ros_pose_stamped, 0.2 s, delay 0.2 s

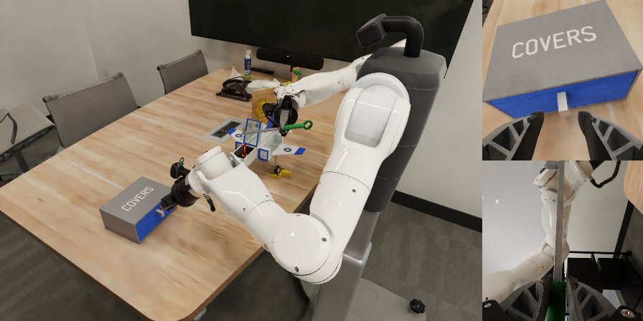R 265 -4 272, -28 96 0, 0 0 -100, 14. L 478 329 104, 69 6 -72, -9 -98 -17, 32. Camera -65 823 744, 42 -71 -56, -86 -51 0
right_pose: {position: {x: 0.2649, y: -0.0040, z: 0.2717}, orientation: {x: -0.701, y: -0.103, z: 0.101, w: 0.698}}
right_gripper: {position: 0.0137}
left_pose: {position: {x: 0.4779, y: 0.3287, z: 0.1036}, orientation: {x: -0.925, y: 0.072, z: -0.369, w: 0.063}}
left_gripper: {position: 0.0322}

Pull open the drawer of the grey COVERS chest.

right_pose: {position: {x: 0.2647, y: -0.0041, z: 0.2716}, orientation: {x: -0.701, y: -0.101, z: 0.102, w: 0.699}}
right_gripper: {position: 0.0000}
left_pose: {position: {x: 0.4836, y: 0.3317, z: 0.0954}, orientation: {x: -0.935, y: 0.012, z: -0.353, w: 0.030}}
left_gripper: {position: 0.0331}
